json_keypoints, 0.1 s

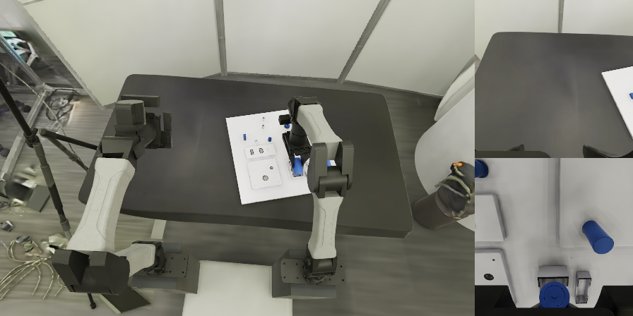R 356 -213 54, -13 -4 -99, 20 -98 1, 30. L 337 249 232, 75 0 -66, -1 -100 -1, 73. Camera -95 -15 934, 47 2 -88, 5 -100 0
{"right": {"points": [371.5, -208.2, 173.3, 351.1, -188.5, 54.0, 361.1, -237.6, 54.7]}, "left": {"points": [247.1, 249.4, 312.0, 336.7, 203.0, 232.0, 337.3, 295.9, 232.8]}}

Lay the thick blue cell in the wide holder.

{"right": {"points": [363.4, -208.0, 170.2, 343.7, -191.1, 51.0, 352.5, -234.3, 51.6]}, "left": {"points": [247.2, 249.4, 312.0, 336.7, 203.0, 232.0, 337.3, 295.9, 232.8]}}
